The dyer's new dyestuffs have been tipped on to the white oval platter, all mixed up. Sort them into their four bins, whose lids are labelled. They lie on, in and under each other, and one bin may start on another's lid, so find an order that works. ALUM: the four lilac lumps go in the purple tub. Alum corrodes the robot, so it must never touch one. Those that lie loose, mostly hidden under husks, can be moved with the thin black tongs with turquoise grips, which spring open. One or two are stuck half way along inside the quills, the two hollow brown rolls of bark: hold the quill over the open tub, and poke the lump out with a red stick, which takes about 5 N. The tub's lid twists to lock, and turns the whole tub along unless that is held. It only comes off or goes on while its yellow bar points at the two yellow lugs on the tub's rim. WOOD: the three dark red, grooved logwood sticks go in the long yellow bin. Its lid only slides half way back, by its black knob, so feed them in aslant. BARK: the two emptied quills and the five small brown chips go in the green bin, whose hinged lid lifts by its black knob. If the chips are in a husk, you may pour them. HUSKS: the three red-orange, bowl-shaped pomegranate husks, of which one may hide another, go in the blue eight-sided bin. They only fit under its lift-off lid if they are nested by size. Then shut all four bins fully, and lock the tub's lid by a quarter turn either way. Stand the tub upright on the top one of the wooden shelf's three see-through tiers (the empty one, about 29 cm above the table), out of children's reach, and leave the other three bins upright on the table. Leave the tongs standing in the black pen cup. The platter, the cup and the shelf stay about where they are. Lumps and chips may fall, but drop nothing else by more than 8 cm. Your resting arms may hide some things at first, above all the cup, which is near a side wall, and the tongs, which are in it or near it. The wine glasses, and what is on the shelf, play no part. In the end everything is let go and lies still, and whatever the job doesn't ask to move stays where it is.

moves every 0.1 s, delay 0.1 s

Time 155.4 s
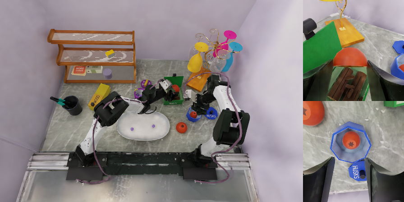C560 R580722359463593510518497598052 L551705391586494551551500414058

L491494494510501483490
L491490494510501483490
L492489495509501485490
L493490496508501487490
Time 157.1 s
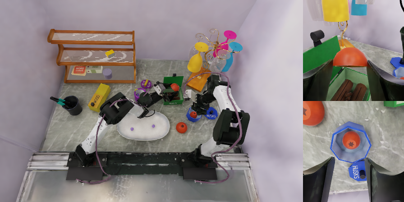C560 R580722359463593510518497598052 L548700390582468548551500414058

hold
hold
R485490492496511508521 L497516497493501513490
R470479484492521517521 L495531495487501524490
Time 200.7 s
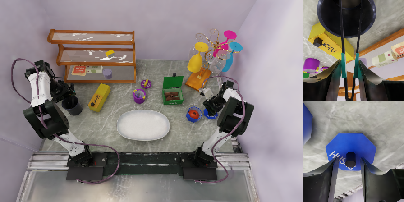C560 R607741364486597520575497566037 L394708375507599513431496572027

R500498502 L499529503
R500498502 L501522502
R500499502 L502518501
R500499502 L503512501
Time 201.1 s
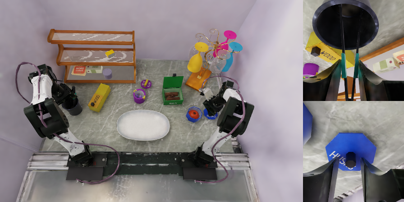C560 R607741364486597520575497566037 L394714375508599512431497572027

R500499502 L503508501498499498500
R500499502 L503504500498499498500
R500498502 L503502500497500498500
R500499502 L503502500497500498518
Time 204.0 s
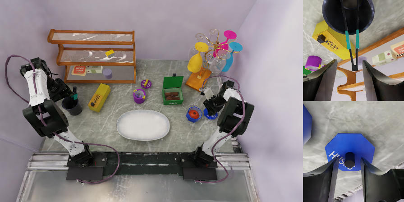C560 R607740365486597521575496566037 L393702374508599510431498573044

hold
R500500500500500500464
R500500499500500500464
R500500500500500500477
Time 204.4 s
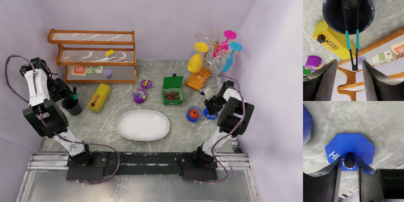C560 R607740365486597521575497566021 L393702374508599510431499572044

R500500500500500500483
R499500499500500500483
R499500498499500500483
R497492494498500501490
R496485490496499501490
R491466485495498502490
R487448480495497502490
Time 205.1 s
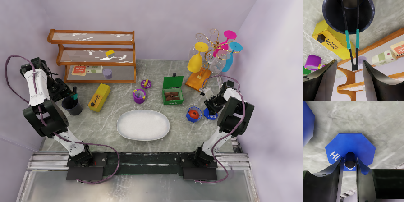C560 R607739363484597519575499566018 L393702374509599510431499572044

R480427474496494501490
R473413468497491501490
R470407464497490501490
R469409461496489501490
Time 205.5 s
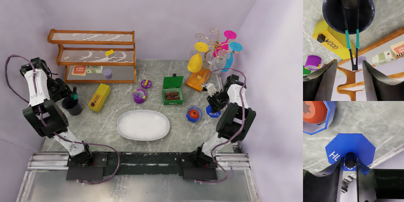C560 R604720360484597518574500568018 L393702374509599510431499572044

R472414462498490500490
R473418463500491499490
R471423470509491495490
R469426476516490491490
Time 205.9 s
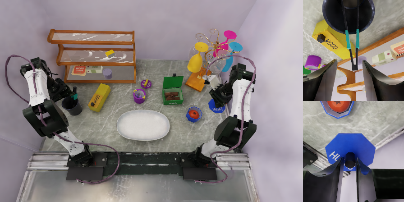C560 R596690354484596522568495573018 L393702374509599510431499572044

R463471492513483494490
R461513509506478496490
R468561527500479499490
R476586544499482500490
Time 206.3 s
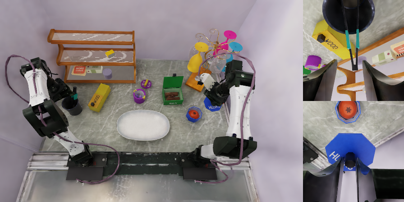C560 R585684351482594528555486582018 L393702374509599510431499572044

R483591544502486500490
R484585541504488500490
R485569529504490500490
R487558519503491501490
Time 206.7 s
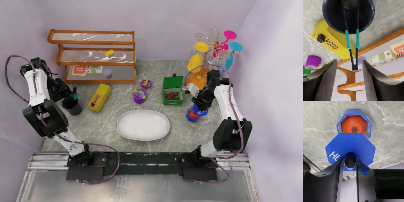C560 R580713356479597514546497589018 L393702374509599510431499572044

R495532510502495500490
R501513503502498500490
R501500503503498500490
R501498501503498500490
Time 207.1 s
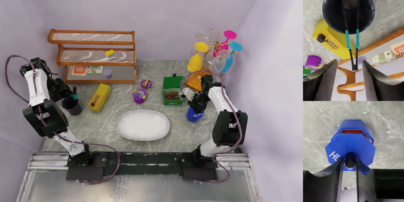C560 R579724358478597512544499590018 L393702374509599510431499572044

R500498501502498500490
R500498501502498500490
R500498501502498500490
R500498501502498500490
R500498501502498499490
R500499501502498500490
R499498501
R499499500
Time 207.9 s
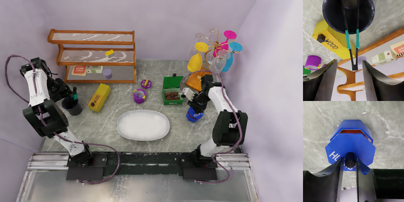C560 R579724358478597513543498590018 L393702374509599510431499572044

hold
hold
hold
hold
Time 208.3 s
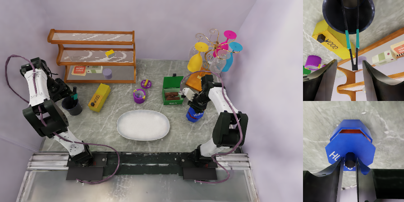C560 R579724358478597514542497591018 L393702374509599510431499572044

hold
R499503502501500500490
R500507504
R500511504
R500514504
R500511502
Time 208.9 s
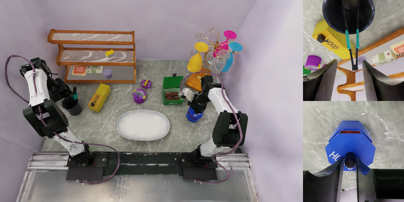C560 R579725359478596515542496591018 L393702374509599510431499572044

R500507500
R500504500
R500503500
R500503500
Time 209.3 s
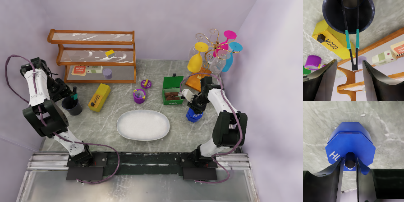C560 R579727359478596515542495591018 L393702374509599510431499572044

R500502500
R500502500
hold
R500502500
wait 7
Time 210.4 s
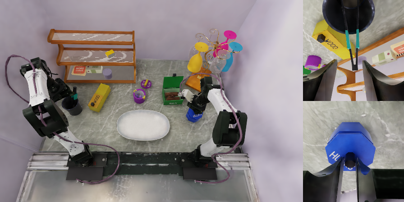C560 R579728359478596515542496591018 L393702374509599510431499572044

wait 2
R500501501499500500490
R500502501
R500504501498499500490
R500504502
R500502502
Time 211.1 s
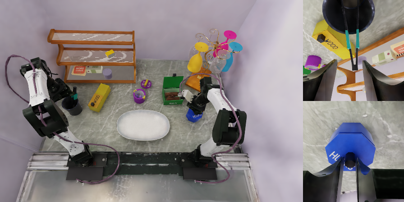C560 R579729358478597512542498591018 L393702374509599510431499572044

R500500502
R500499502
R500498501
hold
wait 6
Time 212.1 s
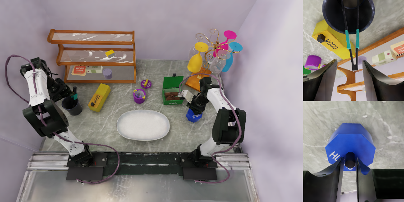C560 R579730359478597512541498591018 L393702374509599510431499572044

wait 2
R500499501500500500517
R500499501500500500517
R500499499499500500516
R500499498
R500491495498501501500
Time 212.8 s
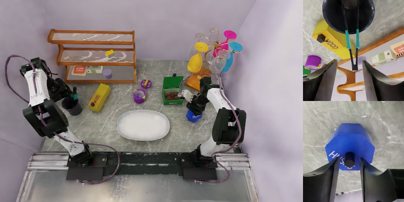C560 R579729359478597513541498591033 L393702374509599510431499572044

R501483494497502501500
R493466504501512505500
R486454514506522509500
R468443541518537517500
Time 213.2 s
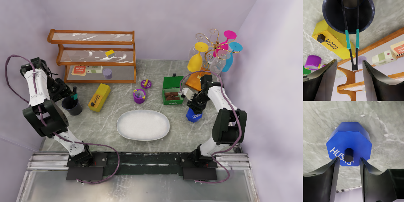C560 R578724361477596514544497590033 L393702374509599510431499572044

R454438564527547523500
R451438574532555524500
R455437580535559524500
R461438577534561525500
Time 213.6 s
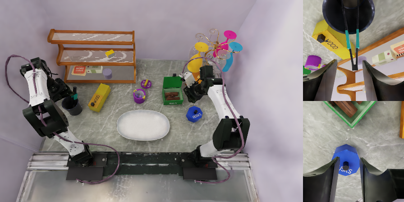C560 R565709375473586544574489566033 L393702374509599510431499572044

R465435576535562526500
R464442570532555524500
R463450565529549522500
R477472545519532514500
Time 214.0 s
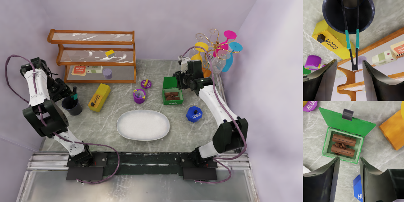C560 R546693396488564576598495520033 L393702374509599510431499572044

R491492525509518507500
R504499512504511503500
R508497510504509502500
R507496510504508501500
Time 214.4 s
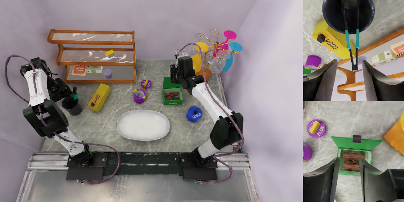C560 R541693400491560579599499511033 L393702374509599510431499572044

R507496510504507501500
R507497510504507501500
R507496510504507501500
R506497509504506501500
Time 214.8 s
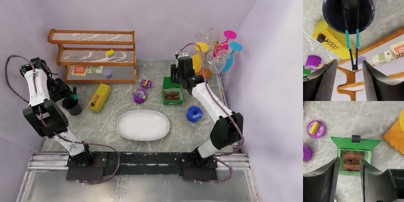C560 R541692401493560580600499509033 L393702374509599510431499572044

R505497508503505501500
R503499506502503500500
R501500503
hold
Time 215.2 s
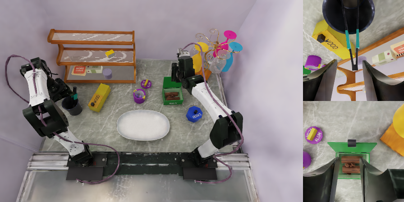C560 R543692403497557582600500504033 L393702374509599510431499572044

hold
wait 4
R499505507501499501500
R498510515503499501500
R500521522
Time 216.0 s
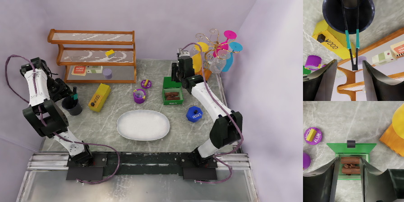C560 R543692404497557582600500504033 L393702374509599510431499572044

R502532525501499500500
R501534520
R499531514498497499500
R496517506498497499500
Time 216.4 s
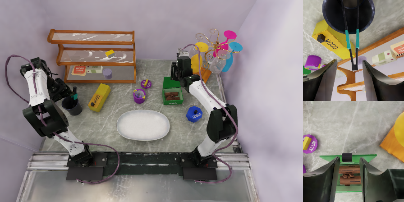C560 R544701412500556583600500501033 L393702374509599510431499572044

R495507501499497499500
R496503498
R496502498
R497502498
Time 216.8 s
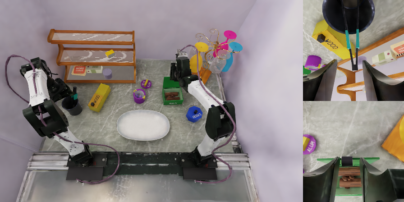C560 R543702412499557582600500501033 L393702374509599510431499572044

R498502498
R497502498
R498502499
R498502499
R498502499
R498502499
R499501499
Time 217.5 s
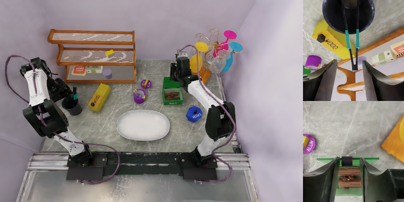C560 R543702412499557582600499502033 L393702374509599510431499572044

hold
hold
hold
R500501499499500500466
R500501499499500500466
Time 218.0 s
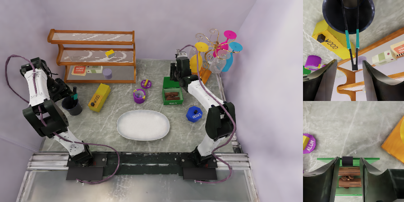C560 R543702412498557582600499503028 L393702374509599510431499572044

R501501499499500500479
R502501499500501500483
R502502499499501500483
R501502498499501500483
R501505487496501500490
R501508475493500499490
R501510460491501499490
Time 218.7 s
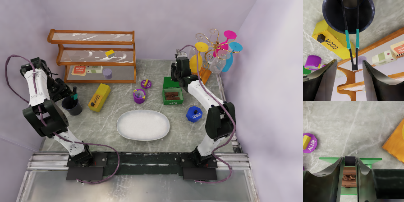C560 R543702412497557582600500504018 L393702374509599510431499572044

R501512446489501499490
R503517440488501499490
R504522442488502499490
R504527448489502500490
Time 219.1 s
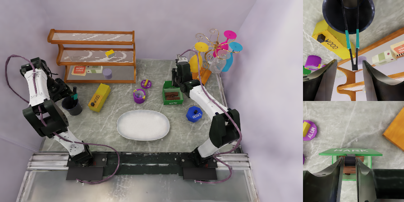C560 R543703400498561579600499504018 L393702374509599510431499572044

R503529453490501500490
R500531462493501502490
R497531469495500503490
R495535476496500503490
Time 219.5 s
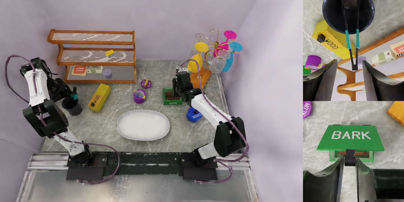C560 R545711387498567574600499503018 L393702374509599510431499572044

R494535482497499504490
R494538488496499504490
R494541492495499503490
R496538495494499502490
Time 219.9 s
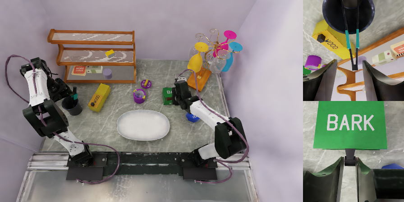C560 R545724379498573569600499504018 L393702374509599510431499572044

R498534497495499501490
R499523499497499501490
R499517499497499501490
R499511499
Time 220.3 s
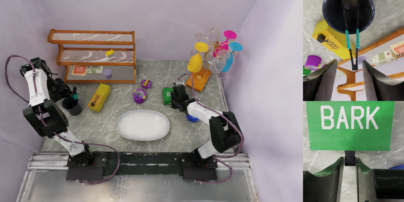C560 R545733378499576565600498504018 L393702374509599510431499572044

R499509499498499500490
R499506499
R499504499
R499504499499499500517
R500504499499499500517
R500505498498499499516
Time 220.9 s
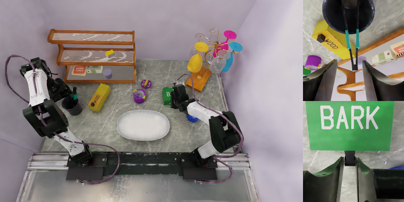C560 R545733378498576565600499504025 L393702374509599510431499572044

R501504497
R502498492496499498500
R502491487495498498500
R492473487497490500500
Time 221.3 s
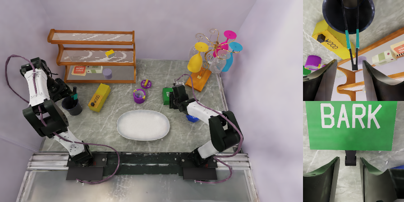C560 R545734377499577563600498504033 L393702374509599510431499572044

R481452491501482503500
R465429515510470509500
R454418533516462513500
R444430552521454514500
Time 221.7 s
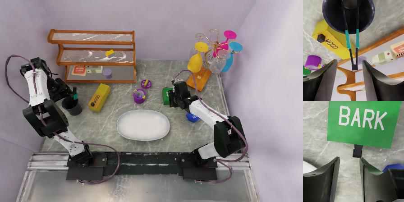C560 R540722377486575565598501520033 L393702374509599510431499572044

R437445561525449514500
R435474563525446513536
R433490560525445513536
R439506555524449513526
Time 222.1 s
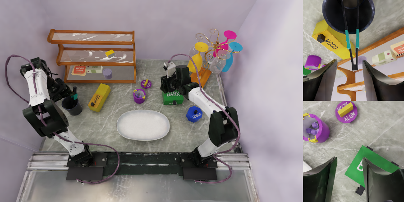C560 R525710396449559563580505560056 L393702374509599510431499572044

R445516552524453513500
R455526543519462512500
R463533536515469510500
R475523520508481506500
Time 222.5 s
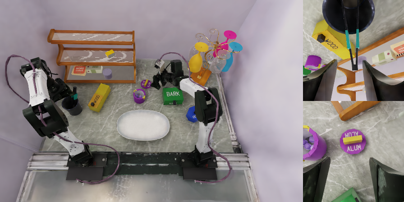C560 R510725413421545542548502588069 L393702374509599510431499572044

R484511509503490504500
R491495501501495503500
R493487501502496503500
R495488501502497503500
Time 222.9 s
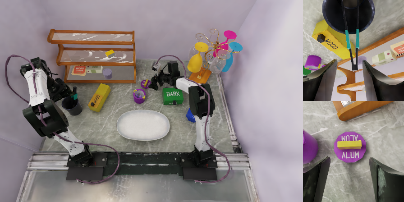C560 R508730415418544538543501590069 L393702374509599510431499572044

R495491500501497503500
R496492499501497502500
R496492499501497502500
R496493499501497502500
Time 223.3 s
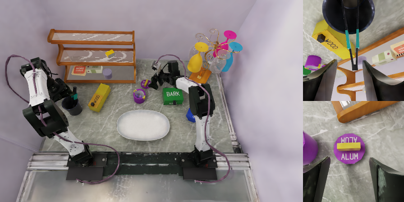C560 R508729415418543538542501591069 L393702374509599510431499572044

R497494499
R498497499
hold
hold
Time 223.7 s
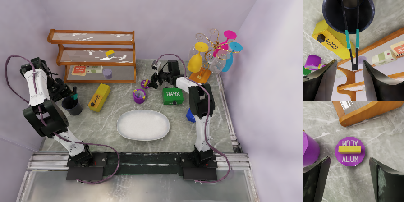C560 R507727416416540536540501592069 L393702374509599510431499572044

hold
hold
hold
hold
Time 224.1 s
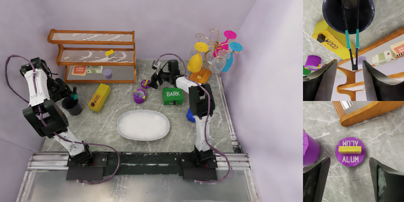C560 R507727415416541536540501592069 L393702374509599510431499572044

hold
R493505504501500501500
R486510509503500501500
R479518511503500501500
R475526510
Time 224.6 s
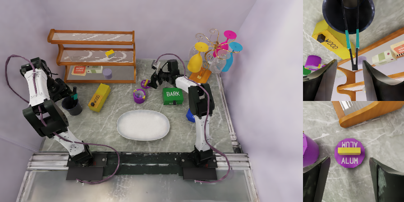C560 R505728416416540536539500592069 L393702374509599510431499572044

R479526508
R485521508500503500500
R496512507500504500500
R504505506500504500500
